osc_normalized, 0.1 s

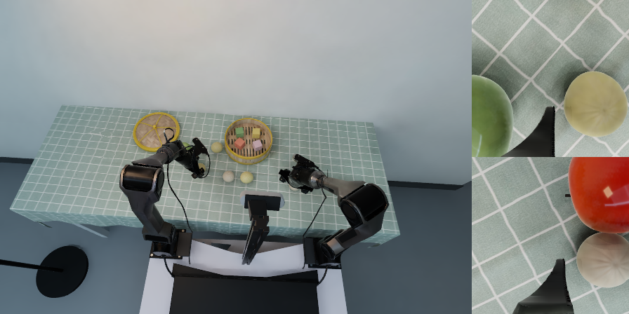R 259 -192 43, 26 -13 -96, -48 -88 -1, 71. L 305 226 43, 17 -23 -96, -78 -63 1, 75. Camera -168 43 1024, 48 2 -88, 6 -100 1

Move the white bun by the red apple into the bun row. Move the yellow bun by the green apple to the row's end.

[0.003, -0.004, -0.023, 0.000, 0.000, 0.000, -0.47, 0.004, -0.007, -0.023, 0.000, 0.000, 0.000, -0.55]
